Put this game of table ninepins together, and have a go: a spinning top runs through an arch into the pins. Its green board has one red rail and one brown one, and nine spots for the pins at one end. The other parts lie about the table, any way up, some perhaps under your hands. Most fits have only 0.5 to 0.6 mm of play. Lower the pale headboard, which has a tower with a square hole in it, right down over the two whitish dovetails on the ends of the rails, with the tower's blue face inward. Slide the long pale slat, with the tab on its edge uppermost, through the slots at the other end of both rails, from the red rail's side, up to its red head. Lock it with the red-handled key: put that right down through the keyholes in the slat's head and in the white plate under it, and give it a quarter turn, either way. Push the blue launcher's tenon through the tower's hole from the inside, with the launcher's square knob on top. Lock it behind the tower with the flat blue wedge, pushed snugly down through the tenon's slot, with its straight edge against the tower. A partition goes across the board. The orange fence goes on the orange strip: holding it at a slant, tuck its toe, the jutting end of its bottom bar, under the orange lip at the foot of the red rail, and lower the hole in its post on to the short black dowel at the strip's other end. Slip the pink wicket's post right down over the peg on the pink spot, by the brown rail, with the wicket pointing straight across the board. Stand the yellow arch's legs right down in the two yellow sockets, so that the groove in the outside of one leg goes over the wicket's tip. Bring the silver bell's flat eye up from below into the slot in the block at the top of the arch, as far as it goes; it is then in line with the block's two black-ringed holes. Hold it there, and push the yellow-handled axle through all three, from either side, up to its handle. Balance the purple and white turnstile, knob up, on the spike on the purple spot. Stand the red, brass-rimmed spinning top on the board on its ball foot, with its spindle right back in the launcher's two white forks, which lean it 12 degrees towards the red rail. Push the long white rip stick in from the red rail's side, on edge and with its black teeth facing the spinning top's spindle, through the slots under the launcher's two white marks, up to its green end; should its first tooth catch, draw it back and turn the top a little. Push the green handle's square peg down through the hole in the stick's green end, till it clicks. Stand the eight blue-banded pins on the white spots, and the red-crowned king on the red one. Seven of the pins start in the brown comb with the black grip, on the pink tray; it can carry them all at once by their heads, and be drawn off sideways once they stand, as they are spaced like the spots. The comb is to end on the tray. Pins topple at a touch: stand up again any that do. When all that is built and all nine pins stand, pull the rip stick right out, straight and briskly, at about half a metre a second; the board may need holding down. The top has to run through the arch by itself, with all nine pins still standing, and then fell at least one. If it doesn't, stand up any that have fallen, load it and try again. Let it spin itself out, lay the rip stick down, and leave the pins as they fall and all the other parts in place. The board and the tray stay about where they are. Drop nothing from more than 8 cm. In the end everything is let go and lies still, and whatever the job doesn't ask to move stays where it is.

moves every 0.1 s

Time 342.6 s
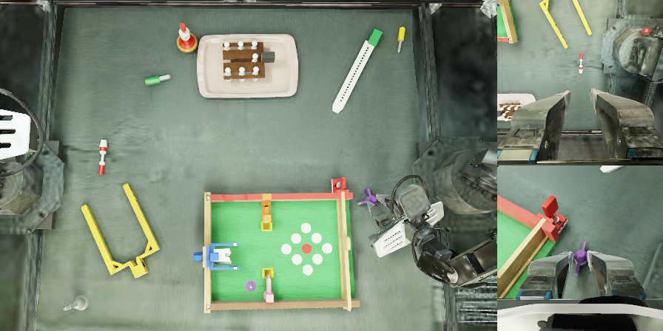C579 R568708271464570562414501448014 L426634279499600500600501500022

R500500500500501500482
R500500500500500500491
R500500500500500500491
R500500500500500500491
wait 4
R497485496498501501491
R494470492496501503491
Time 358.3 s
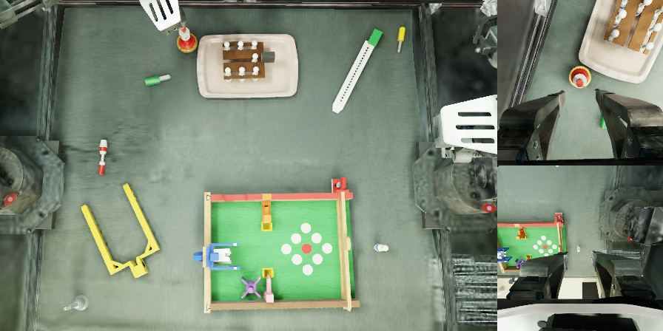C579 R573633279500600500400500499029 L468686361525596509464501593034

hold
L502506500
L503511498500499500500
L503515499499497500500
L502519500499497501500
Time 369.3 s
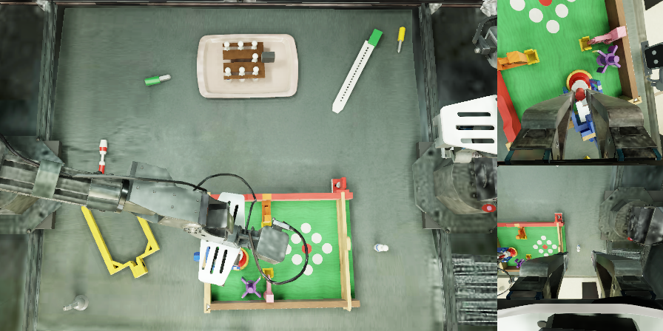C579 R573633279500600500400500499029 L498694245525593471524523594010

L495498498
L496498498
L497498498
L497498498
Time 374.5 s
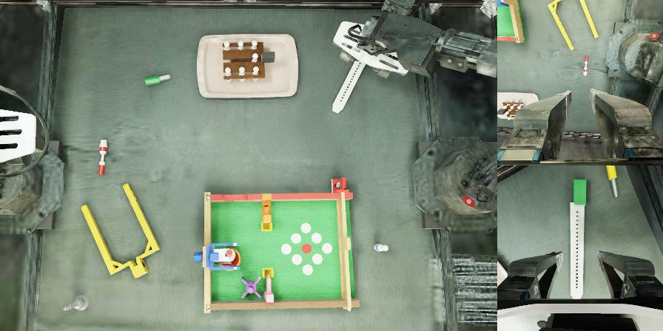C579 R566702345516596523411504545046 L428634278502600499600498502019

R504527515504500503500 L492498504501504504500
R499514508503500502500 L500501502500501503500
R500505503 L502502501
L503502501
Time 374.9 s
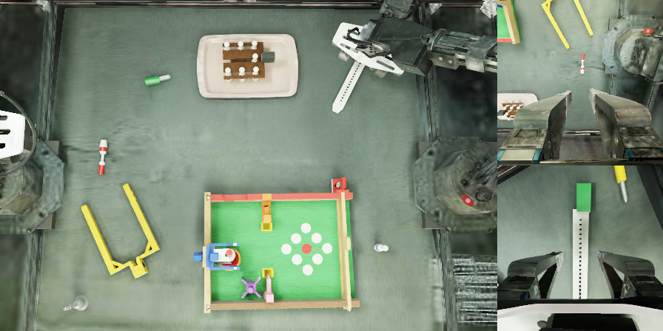C579 R566708348515596526411502545046 L426634279502600500600498500019

L503502501
L503502501
L502501500
hold
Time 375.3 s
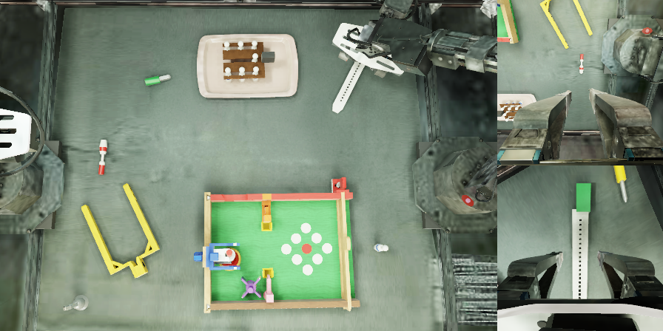C579 R566708348515595526411502545046 L427634279500600500600500500019

R500498500
R499498500
R500498500
hold
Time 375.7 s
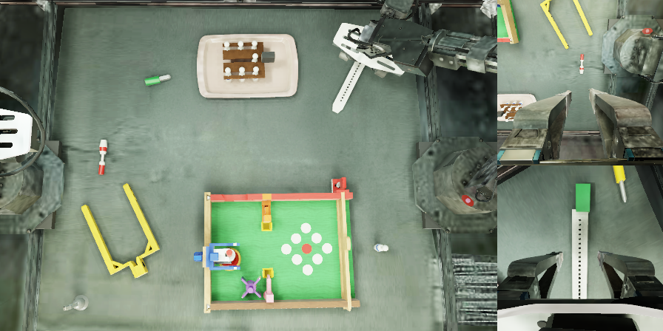C579 R566708348515595526411501546046 L427634279500600499600500500019

hold
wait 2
R501505500
R501509501
R501509501
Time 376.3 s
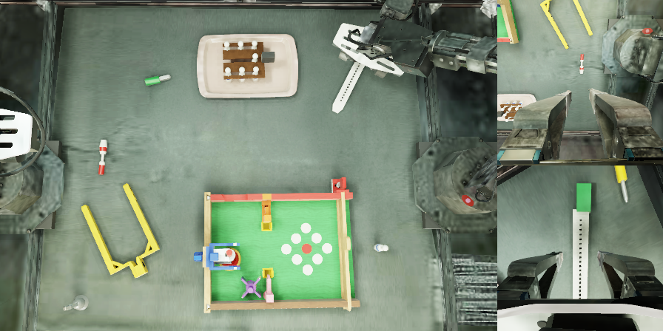C579 R566708348514595527411500545046 L427634279500600499600500500019

R502511501
R502511501
R502511501
R502511501
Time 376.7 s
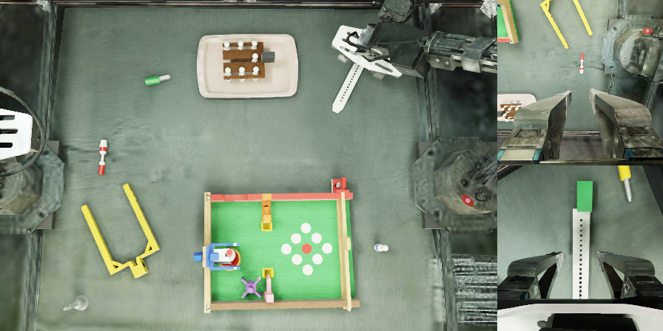C579 R566711348514595527411500545046 L427634279500600499600500500019

R502512501
R502512502
R502509501
R502505501
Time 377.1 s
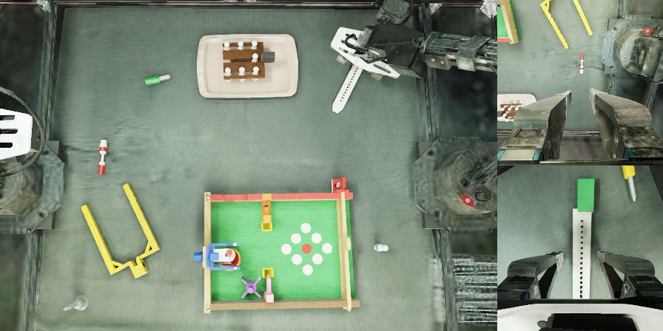C579 R566713349514595527411500545046 L427634279500600499600500500019

R502504500
R502504500
R502504500
R502504499
R501502499
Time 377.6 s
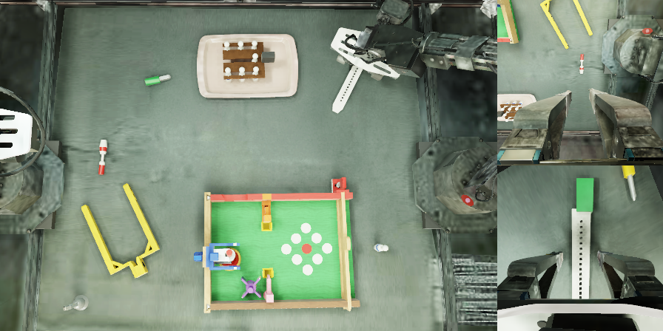C579 R566714349514595527411501545046 L427634279500600499600500500019

hold
hold
R500501500500500500460
R501500500500500500460
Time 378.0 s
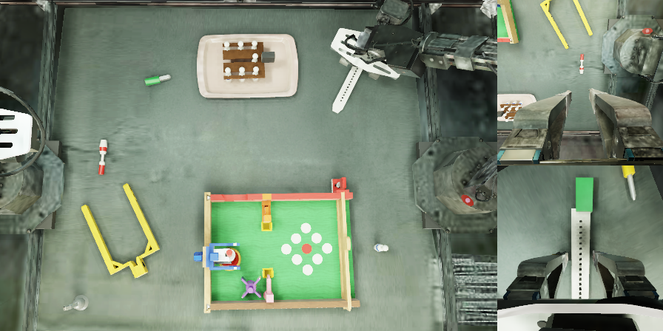C579 R566714349514595526411501546028 L427634279500600499600500500019

R501500500500500500467
R500500500500500500477
R500500500500500500477
R500500500500500500477
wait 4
R494481503502498501490
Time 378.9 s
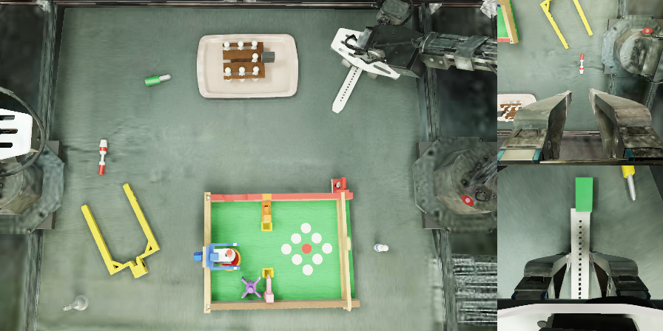C579 R567714349514595526411501546024 L427634279500600499600500500019

R489462505503497502490
R482462506502491498490
R477472507501485494490
R473480506501481491490
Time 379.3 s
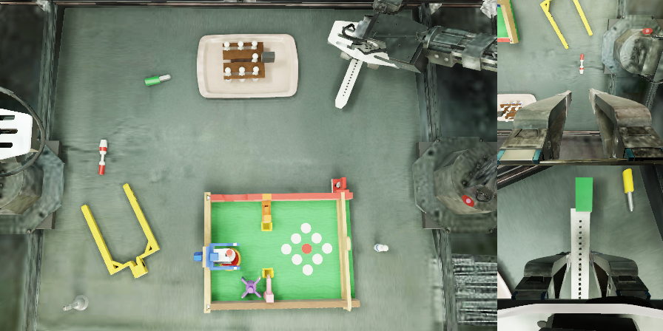C579 R563705350517595528407506535024 L427634279500600499600500500019

R472483507502480490490
R472484507502480490490
R472484506502480490490
R471484506502480490490
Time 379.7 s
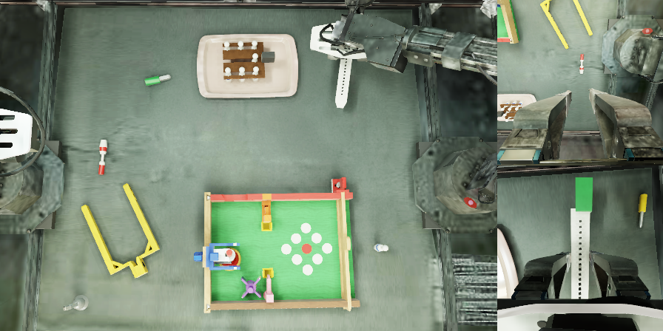C579 R556701351522592533403519512024 L427634279500600499600500500019

R470483506503480490490
R469484504503480489490
R468483503503480489490
R468483502503481489490 L510502501498487502511
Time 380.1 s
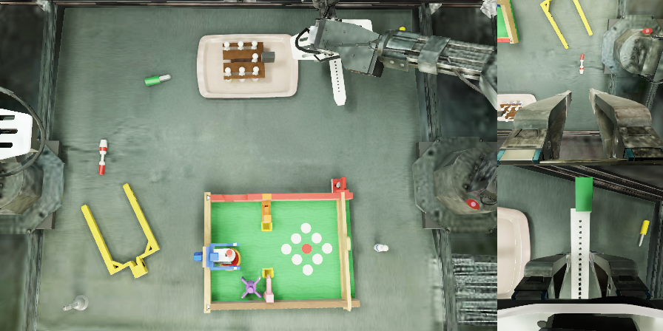C579 R548698351526588540406533489024 L427635279499600499600501502021

R467482502503481489490 L521504503497474504511
R467482501503481489490 L527504505496465505506
R467482500504481489490 L527503505495463504500
R465481498504482489490 L526502506495463503500
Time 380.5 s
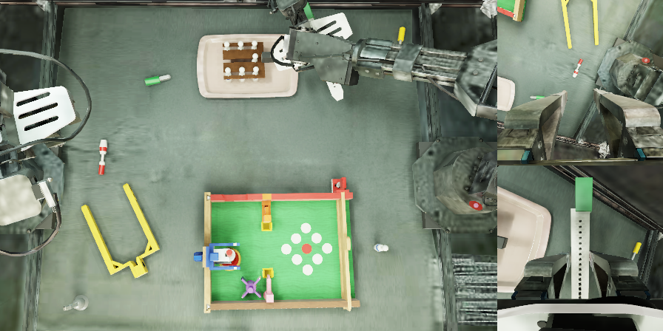C579 R539694351530582548418548469024 L435637281494600492590509542029

R465482496504482488490 L526502507495462503500
R465481494504482488490 L526502508496462504500
R465481493504482488490 L526503509496462504500
R464480491505483488490 L525503511496463504500
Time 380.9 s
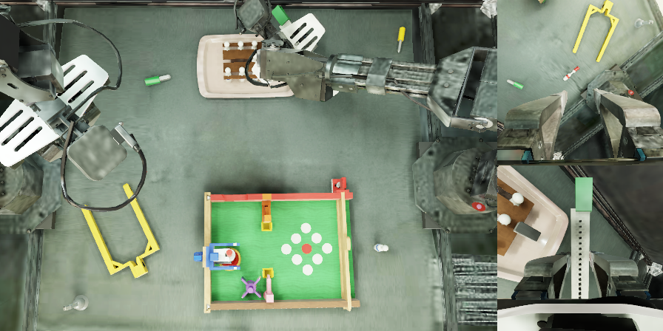C579 R529691349532576557436562454024 L444639285492598484559518579029

R464480489505483488490 L525503512496463504500
R463478486505483488490 L524503514496463505500
R464478485506483487490 L524504515496463505500
R464478483506484488490 L523504516496463506500
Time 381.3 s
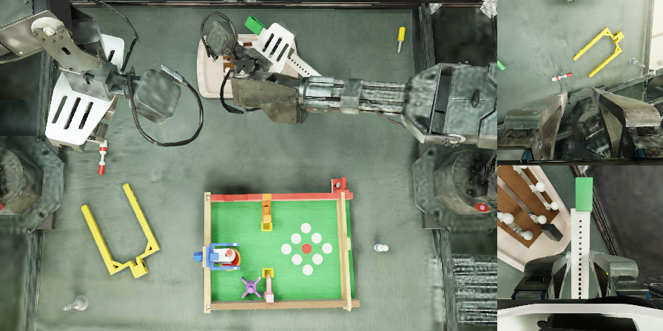C579 R519687344532567567459574446024 L452642291493597475514526596029

R463478481506484488490 L523504517496463506500
R464477478506485487490 L523505519496463507500
R464476475507485487490 L522506520496463507500
R466476471507486487490 L521506521496463507500
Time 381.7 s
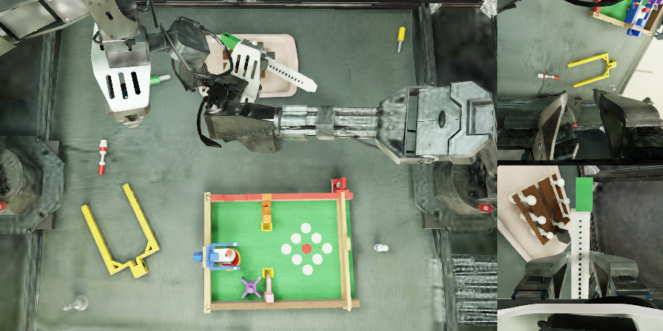C579 R508683337531557576486582445024 L459646298495594467466530589029

R467477468507486487490 L520506521496464507500
R473480471506488488490 L519506523496464508500
R479482475506490488490 L519507524495464508500
R487485486504494494490 L517508525495464509500
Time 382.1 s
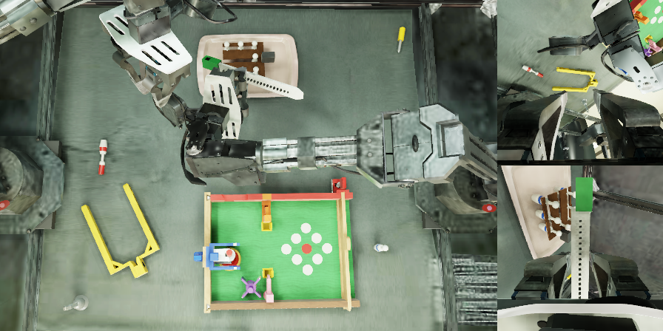C579 R501681328529547584509586449024 L466651306500591459426527562029

R492486493503498500490 L517507526495464509500
R495487498502500503490 L515507527495464510500
R495488498501500503490 L515507528495464510500
R496488499501500503490 L513509528494465511500
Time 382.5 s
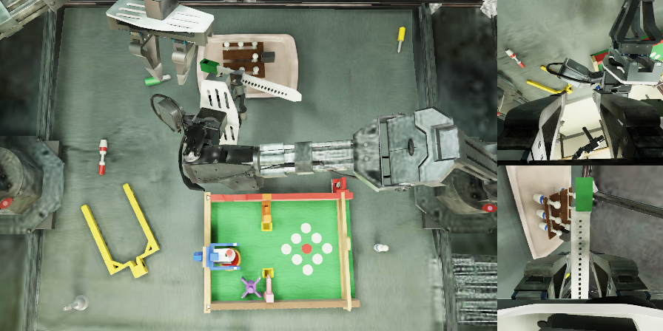C579 R500680327529545584511586450024 L470657315505588452403517520029

R496489499 L512509528493465511500
R497490499 L511509529493465511500
R498493499 L510510530493466512500
R499494498 L509510530492466512500
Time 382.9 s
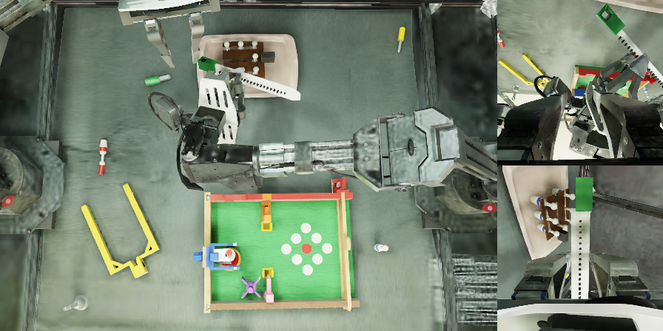C579 R500679327529545585510587451024 L474663325512584446403498475029

R499495498 L508510529492466512500
R499495499 L507511530492466513500
R499495499 L506512530491467513500
R500497500 L505511529491467513500
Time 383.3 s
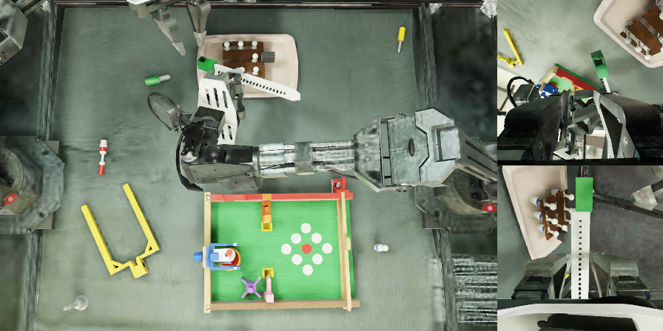C579 R499678326528545585509587451024 L476671334520579442424475440029

R500498500 L505510529490466512500
L507509514493475508500
L508511501496484505500
L506505493499493502500
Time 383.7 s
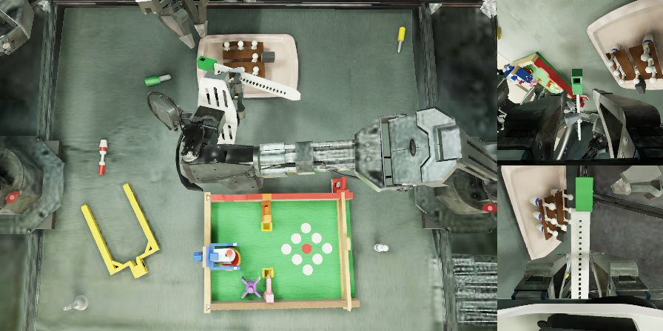C579 R499678326528545585509587451024 L479677340529576442447462424029

L504499493
L502494493
L501492494
L501492494
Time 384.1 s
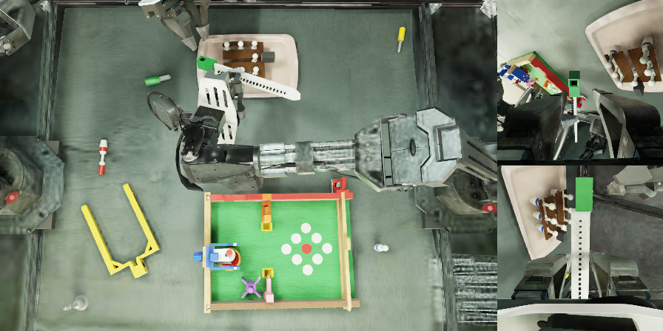C579 R499678326528545585509587451024 L479678340529576442448462423029

L501492494
L501492495
L500492497
L500494499
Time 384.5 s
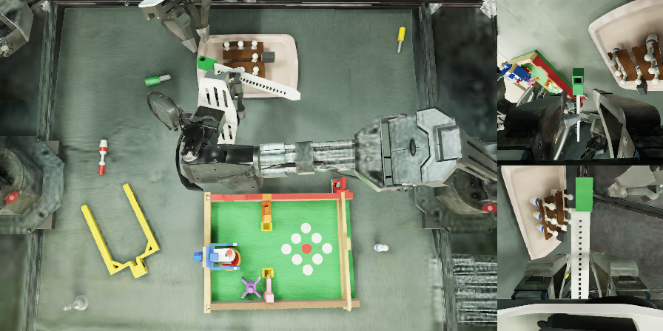C579 R499678326528545585509587451024 L479677339529577443448462423029

L499497500
hold
hold
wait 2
L501502496
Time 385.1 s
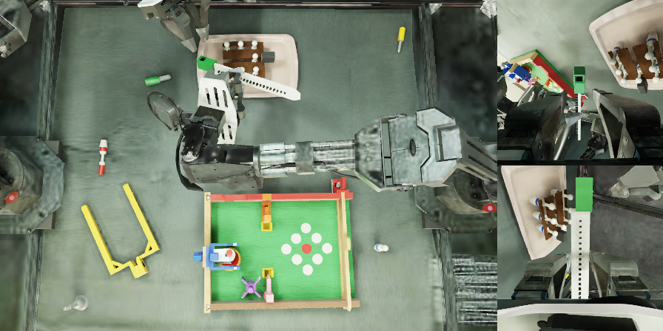C579 R499678327528545585509587451024 L479676338529577443448462423029

L503503492501500501500
L504507489502499503500
L504510489501499503500
L503510492
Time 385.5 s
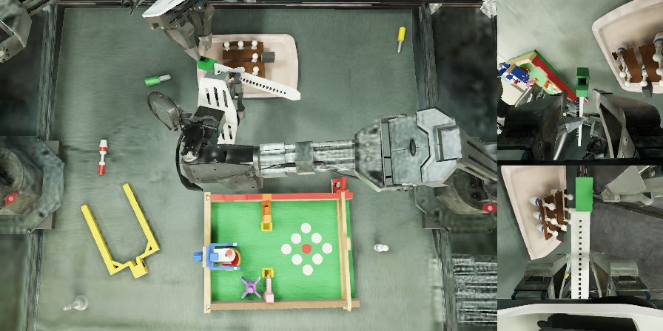C579 R499678327528545585509587451024 L481679335528578444450462422029

L502509494
L501508496
L502507496501500501500
L502507496
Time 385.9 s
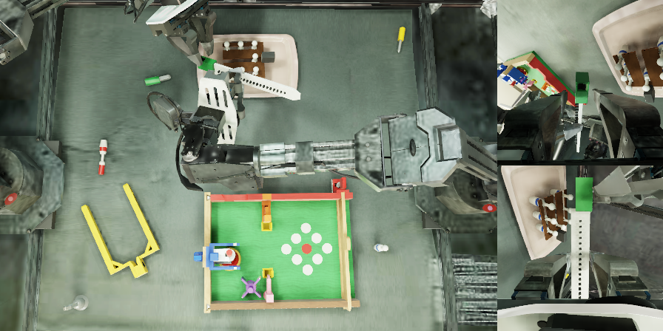C579 R499678327528545585509587451024 L481681333528578444451462422029

L502507495
L502508495
L501505497
L500502499
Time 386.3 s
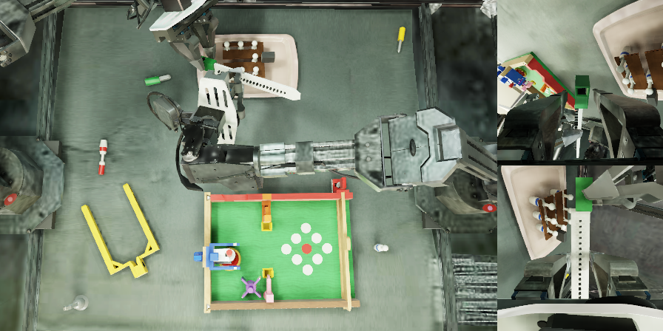C579 R499678327528545585509587451024 L482683332527578444451461422029

hold
hold
hold
L499501500500501500470
L499501500500501500470
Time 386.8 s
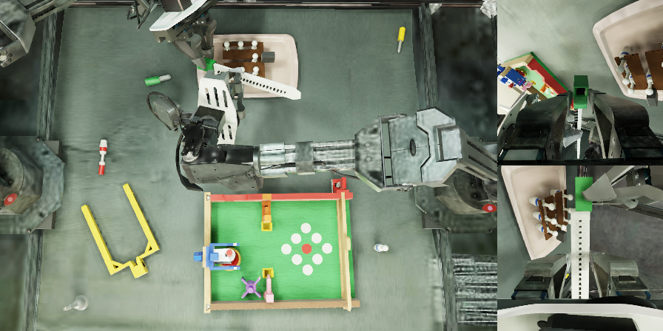C579 R499677326528545585509587451024 L482683332527578444451462422016

L500500500500500500484
L500501500500500500485
L500500501500500500485
L500500500500500500485
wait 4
R500501500500500500514
R500500500500500500513
